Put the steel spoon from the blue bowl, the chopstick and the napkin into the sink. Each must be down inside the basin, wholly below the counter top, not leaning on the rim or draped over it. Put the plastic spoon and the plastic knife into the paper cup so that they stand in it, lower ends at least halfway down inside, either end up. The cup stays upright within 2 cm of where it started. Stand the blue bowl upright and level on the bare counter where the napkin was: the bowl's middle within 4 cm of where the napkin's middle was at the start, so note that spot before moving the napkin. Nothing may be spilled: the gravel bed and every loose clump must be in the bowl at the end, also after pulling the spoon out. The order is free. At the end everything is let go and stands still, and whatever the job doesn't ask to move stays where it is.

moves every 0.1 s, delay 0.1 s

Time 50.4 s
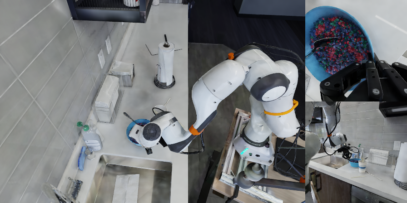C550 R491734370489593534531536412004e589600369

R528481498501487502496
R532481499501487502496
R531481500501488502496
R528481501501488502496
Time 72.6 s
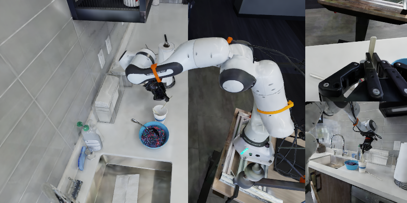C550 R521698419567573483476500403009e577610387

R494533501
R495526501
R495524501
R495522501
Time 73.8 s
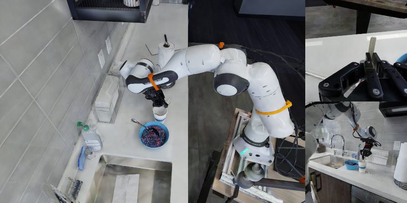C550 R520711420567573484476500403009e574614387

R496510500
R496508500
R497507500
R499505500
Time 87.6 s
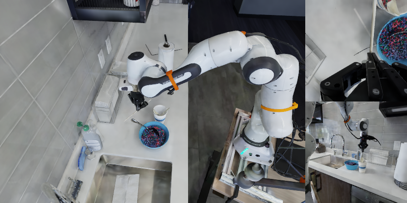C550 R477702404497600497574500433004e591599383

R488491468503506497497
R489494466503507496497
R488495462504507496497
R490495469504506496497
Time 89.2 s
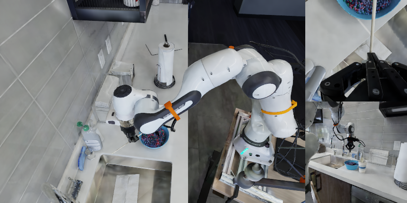C550 R470711360500600497562497422003e583604372

R499518472504506500497
R500520472504506500497
R502524469504507501497
R502519475504506501497
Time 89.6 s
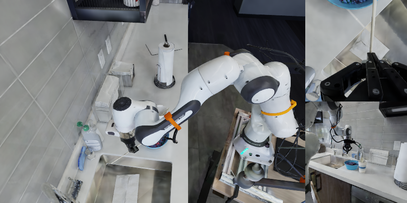C550 R471718350500600496559497419003e581607369

R504521474504506501497
R504522473504506500497
R505525470504507500497
R504520476504506501497
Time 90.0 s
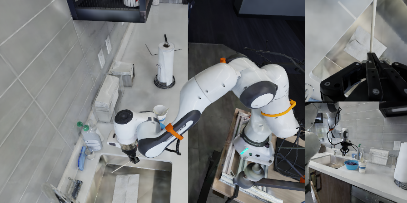C550 R473726341500600496556497417003e578609366

R503525477504505501497
R503528478504505501497
R503533477504505501497
R502527482504505501497
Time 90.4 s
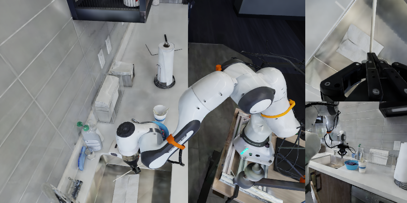C550 R474735334500600497553497415003e576613362

R501531485504504501497
R500534489504504501497
R499539491504503501497
R498532494504503501497e487519495
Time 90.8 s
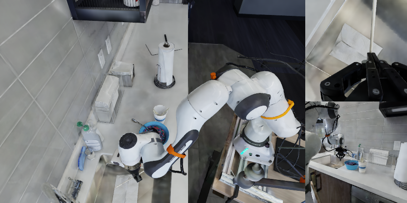C550 R476745329500600497551497414003e573617360

R497535496504502501497e486521495
R495536497503502501497
R493541499503502501497
R492533500503502501497
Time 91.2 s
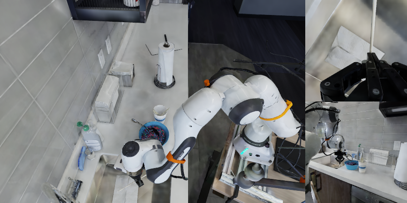C550 R477757328500600498550498414003e569623358

R491536500503502501497
R491538499503501501497
R490540499503501501497
R491535499503501501497
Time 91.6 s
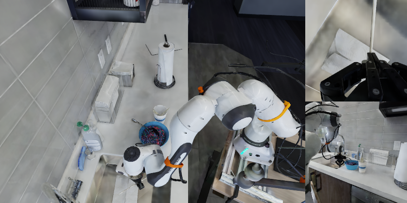C550 R477769328501600498550498413003e565630357

R490532499503501501497
R490527499503501501497
R490523499503501501497
R490519500503501501497
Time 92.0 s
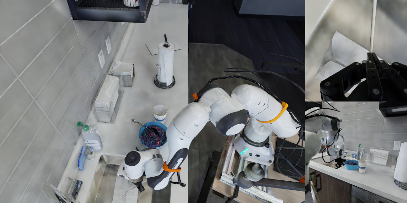C550 R477779328501600498550498413003e562637357

R491516500503501502497
R491513500503501502497
R492510500503501501497
R492509500503501501497
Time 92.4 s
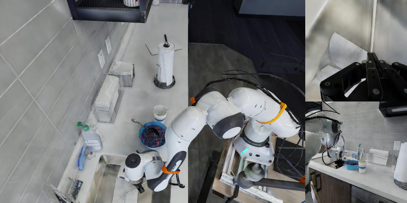C550 R477784328501600498550498413003e561641356

R492508500503501501497
R492509500503501501497
R493508500503501501497
R494508501503501501497
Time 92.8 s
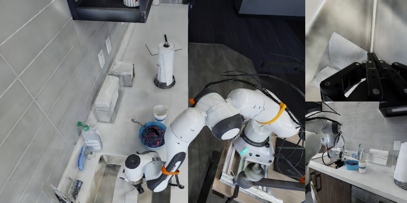C550 R476785328500600498550498413003e560642356

R495508501503501501497
R496508501
R496508501
R497508501
R497508501
R497508501
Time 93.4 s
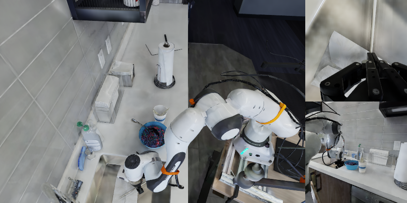C550 R476785328500600498549499413003e560643356

R497507501
R497504501
R496499502
R496495502
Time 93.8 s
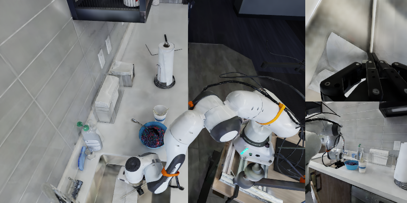C550 R476788328500600500549500413003e559645355

R497493502
R500494501
R502495501
R503496500
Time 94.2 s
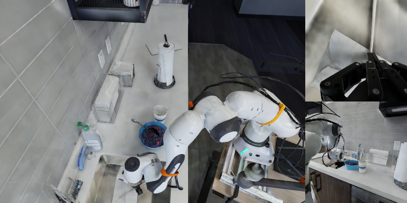C550 R474788328499600500549501413003e559646355

R504496500
R504496500
R504496500
R504496500
R504497501
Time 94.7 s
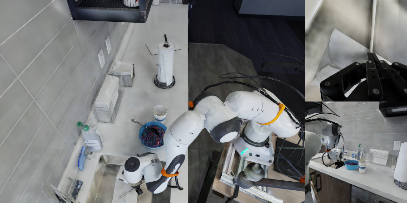C550 R474787328498600500549501413003e559645355

R504498501
R504499501
R503500501
hold
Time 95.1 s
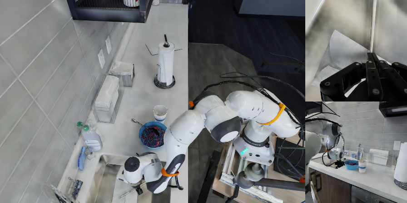C550 R475786328499600501549501413003e560645355

hold
R500500500500500500527
R499500499500500500527
R499500499500500500526
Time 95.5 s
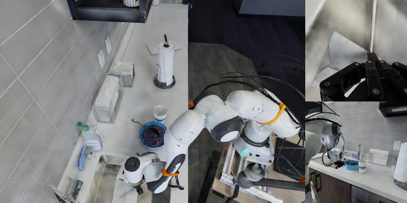C550 R475787328499600501549501413014e560644355

R499500499500500500516
R499500499500500500507
hold
hold
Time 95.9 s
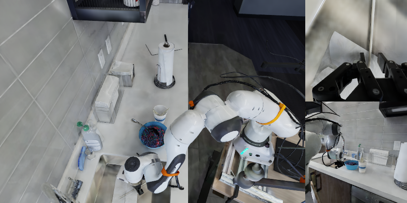C550 R475786328499600501549501413030e560644355

R499486500
R498472500
R499449502
R501431505
R504420508
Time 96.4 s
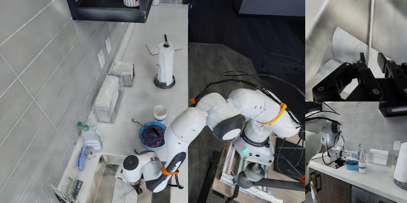C550 R473777328499600501549501413030e562637356

R507416510
R510417517498502499500
R511421523498504499500
R512430536496509499500
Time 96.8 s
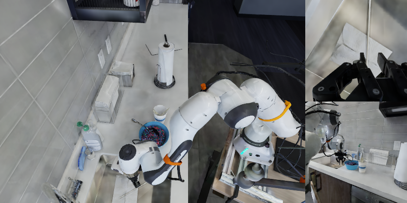C550 R472751331499600502548502412030e569622359

R512438546495514500500
R511454549494516500516
R511467549494517500516
R510476544494517500514
